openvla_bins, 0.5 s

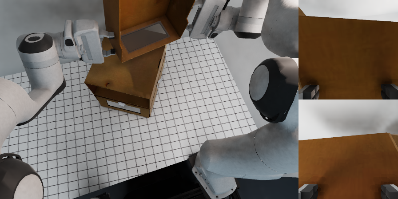R 141 -312 704, -100 -2 -10, -10 37 92, 78. L -130 -192 654, 99 -7 15, 12 -33 -94, 78. Camera 998, 0 -36 -93

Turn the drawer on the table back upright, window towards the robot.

150 113 124 79 179 151 255 152 114 121 78 135 99 255
